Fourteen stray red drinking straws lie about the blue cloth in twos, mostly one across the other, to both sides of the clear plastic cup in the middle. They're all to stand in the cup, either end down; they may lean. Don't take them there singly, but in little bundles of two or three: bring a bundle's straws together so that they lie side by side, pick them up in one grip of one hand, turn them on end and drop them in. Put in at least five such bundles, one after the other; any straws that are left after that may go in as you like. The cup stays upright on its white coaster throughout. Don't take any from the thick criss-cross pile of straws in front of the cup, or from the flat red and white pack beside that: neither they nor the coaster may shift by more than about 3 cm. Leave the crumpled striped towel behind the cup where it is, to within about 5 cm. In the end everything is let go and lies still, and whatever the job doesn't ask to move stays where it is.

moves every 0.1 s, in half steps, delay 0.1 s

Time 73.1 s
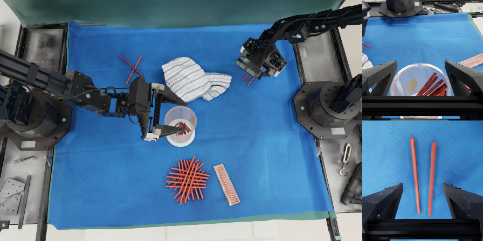C572 R569695364501600500425501566054 L504655306597525494493500400067

R502518498
R504512496
R504508494
R506506494
R506504494
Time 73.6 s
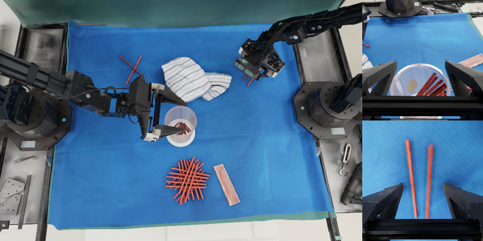C572 R569697365501600500425500566054 L504655306597525494493500400067

R508504494
R506502494
R506504492
R504500496500500500483
R502500498500500500483
R504500498498500500460
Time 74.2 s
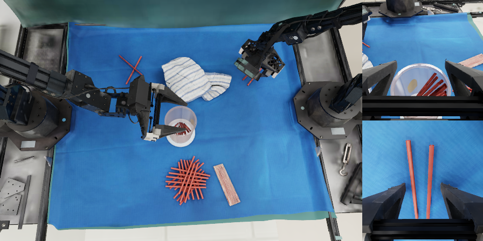C572 R569697364501600500425500566039 L504655306597525494494500400067

R502500498498500500461
R500500498500500500475
R500502500500500500491
R500500500500500500492
R502500500500500500492
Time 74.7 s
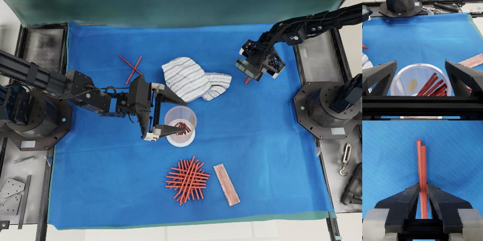C572 R569697364501600500425500566007 L504655306597525494494500400067

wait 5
R492480494502498502492 L489494515514500509500
R483458487504498506492 L476488533527500517500
R463440478509502516492 L470490539531500522500
R452436468513506523493 L470496539529500521500
R450442466513506525493 L474502531525500519500
R446444463511506529493 L476504533523500519500
